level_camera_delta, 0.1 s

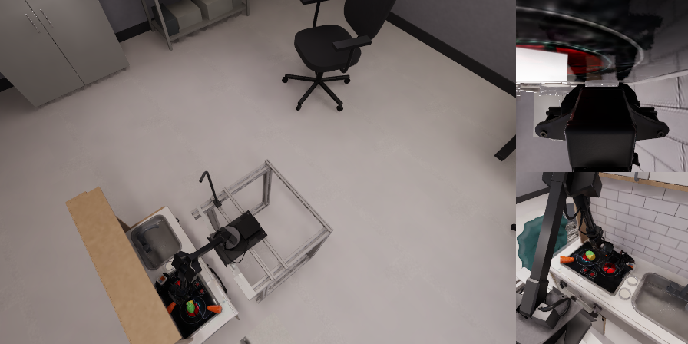R -433 1330 196, -71 46 54, -61 -1 -79, 41. Camera 1350, 0 87 49, 100 0 0

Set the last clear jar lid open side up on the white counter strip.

R499476506505498497459
